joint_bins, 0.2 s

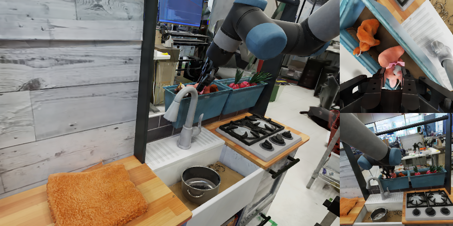R joints -201 -39 82 -155 -82 -249, 810 -129 300, 40 0 -92, -70 65 -30, 24. Camera 321 395 509, 70 -58 -43, -58 -80 14

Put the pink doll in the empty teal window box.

128 128 128 128 128 128 0
